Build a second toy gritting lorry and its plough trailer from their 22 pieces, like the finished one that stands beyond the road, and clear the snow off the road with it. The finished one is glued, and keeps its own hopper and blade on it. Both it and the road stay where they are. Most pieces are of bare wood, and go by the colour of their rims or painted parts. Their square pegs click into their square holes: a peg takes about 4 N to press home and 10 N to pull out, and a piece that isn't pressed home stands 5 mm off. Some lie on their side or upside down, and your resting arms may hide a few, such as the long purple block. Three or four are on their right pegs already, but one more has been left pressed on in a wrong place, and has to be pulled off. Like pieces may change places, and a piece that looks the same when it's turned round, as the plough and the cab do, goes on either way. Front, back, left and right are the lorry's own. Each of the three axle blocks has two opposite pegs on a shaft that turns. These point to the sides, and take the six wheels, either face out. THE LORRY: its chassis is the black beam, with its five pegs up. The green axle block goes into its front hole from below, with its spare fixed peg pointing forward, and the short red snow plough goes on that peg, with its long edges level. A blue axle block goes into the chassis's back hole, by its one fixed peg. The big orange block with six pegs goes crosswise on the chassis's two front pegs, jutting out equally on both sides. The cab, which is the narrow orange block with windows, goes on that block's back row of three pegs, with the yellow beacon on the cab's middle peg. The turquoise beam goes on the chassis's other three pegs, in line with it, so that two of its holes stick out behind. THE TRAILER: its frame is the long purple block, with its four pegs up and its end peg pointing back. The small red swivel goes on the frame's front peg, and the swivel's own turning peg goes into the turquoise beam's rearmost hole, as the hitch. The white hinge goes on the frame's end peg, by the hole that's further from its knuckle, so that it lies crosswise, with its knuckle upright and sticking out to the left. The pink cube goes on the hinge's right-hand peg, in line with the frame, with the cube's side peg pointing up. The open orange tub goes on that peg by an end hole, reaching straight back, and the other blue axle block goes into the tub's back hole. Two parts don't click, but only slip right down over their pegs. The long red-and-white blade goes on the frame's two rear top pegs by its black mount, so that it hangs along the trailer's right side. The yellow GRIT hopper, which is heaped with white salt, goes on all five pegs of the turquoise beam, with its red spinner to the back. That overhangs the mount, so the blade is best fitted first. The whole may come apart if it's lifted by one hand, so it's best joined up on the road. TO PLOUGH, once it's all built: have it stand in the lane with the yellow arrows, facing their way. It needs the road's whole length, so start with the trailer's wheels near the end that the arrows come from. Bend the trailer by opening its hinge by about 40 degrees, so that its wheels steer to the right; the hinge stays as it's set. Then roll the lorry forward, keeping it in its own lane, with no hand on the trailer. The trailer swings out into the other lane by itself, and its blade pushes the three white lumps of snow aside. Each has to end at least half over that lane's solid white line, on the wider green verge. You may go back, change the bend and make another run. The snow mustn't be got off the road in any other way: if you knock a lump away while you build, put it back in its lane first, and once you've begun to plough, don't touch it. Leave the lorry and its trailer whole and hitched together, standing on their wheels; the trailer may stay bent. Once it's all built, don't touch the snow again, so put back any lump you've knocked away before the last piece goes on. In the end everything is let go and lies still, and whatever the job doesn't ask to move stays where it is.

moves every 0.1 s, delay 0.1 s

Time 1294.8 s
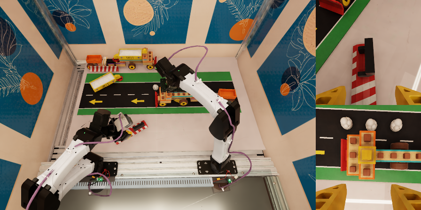C560 R516684384499590544600499505046 L464708337561569538550503414050

R500484500505501502500 L504511503496497500500
R501485500504501502500 L505512503497497500500
R500486500504501502500 L505513503497498500500
R500486500504501502500 L503512502498498500500
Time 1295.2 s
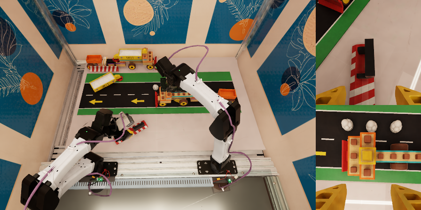C560 R516684384499589545600499505046 L466710338561570538551502414050

R500486500504501502500 L502510502
R500486500504501502500 L502510502
R501486500504501502500 L502509501
R501487500504501502500 L501509500498498501500
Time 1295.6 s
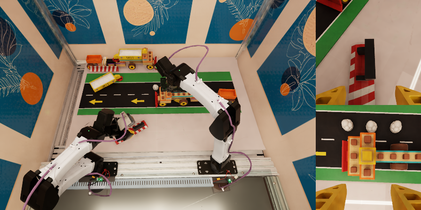C560 R516683384499589546600499505046 L466711339561570538552502414050

R501489499503501502500 L500509499498498501500
R500492500 L500509499497498501500
R500494500 L499509499497498500500
R500494500 L500509499497498500500
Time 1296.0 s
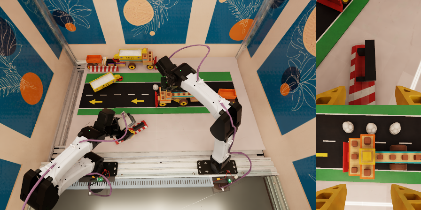C560 R516682384498588547600500504046 L466711339560570538552502414050

R500495500 L500508499
R500495500 L500508499
R500494500 L499508498
R500495500 L499509498
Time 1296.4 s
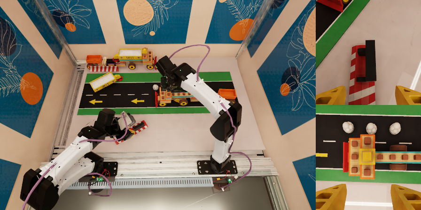C560 R516682384498588547600500504046 L466711339560570538552502415050

R500495500 L499509498
R500495500 L499509498
R500495500 L499508498
R500495500 L499508498
R500495500 L500507499
R500496500 L500506499
R499498501 L500506499
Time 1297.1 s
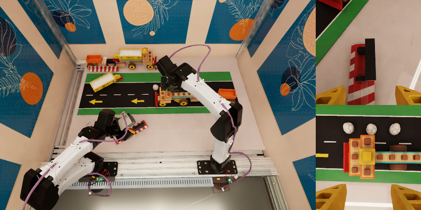C560 R517680384498588547600500504046 L466712339560570538553501415050

L500506499
L500505499
L500505499
L500505499
L500505499
L500505499
L499505499
L499503499
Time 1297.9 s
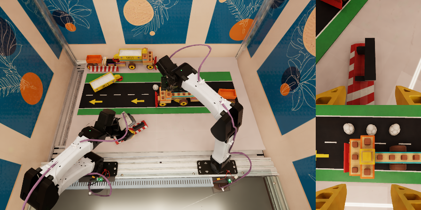C560 R517680384498588548600500504046 L466713338560571537553500415050

hold
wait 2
L504506503
L508511505500501500500
L507510505
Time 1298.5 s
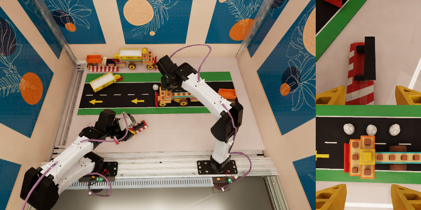C560 R516680384498588548600501504046 L467714339560571537553500415050

L508508507
L508505508
L509503508
L507504507
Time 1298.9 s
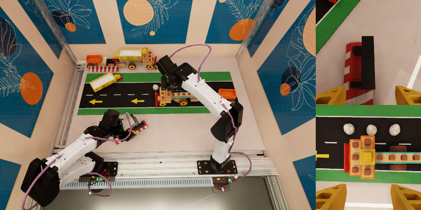C560 R516680384498588548600501504046 L469718340559572535552499415050

L506504507
L506504506
L505503505
L505503504
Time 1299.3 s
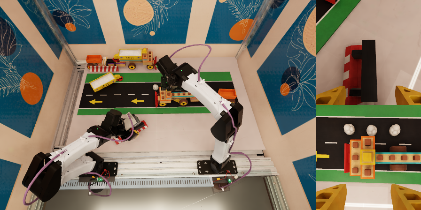C560 R516680384498588548600501504046 L471720341560572536552499415050

L505503505
L504502503
L502501503
L501499502
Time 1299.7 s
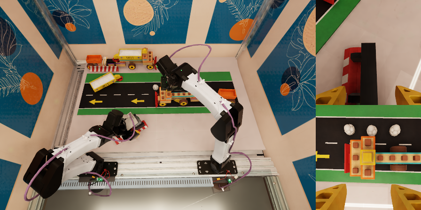C560 R516680384498588548600501504046 L472721342560572536552499415050

hold
hold
L500501501500500500460
L500501501500500500460
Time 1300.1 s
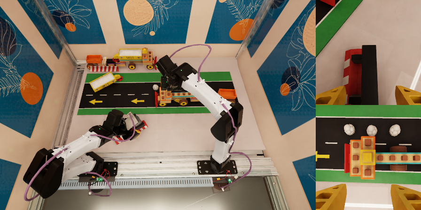C560 R516680384498588548600501504046 L472720342560571536552500415030

L500501500500500500470
L500501500499500500486
L500501500500500500486
L500501500499500500486
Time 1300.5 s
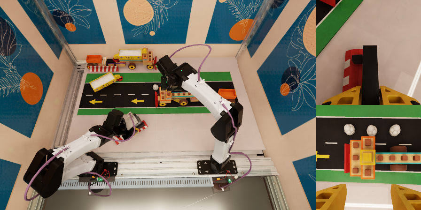C560 R516680384498588548600501504046 L472720342560571537552500415015

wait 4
R508500505501501501500 L500492500
R515499510503503503500 L500483500
R527498515506506506500 L503471501499498499490
R539497518508507508500 L507459503498496497490
R534489512508505508500 L508460504500496496490
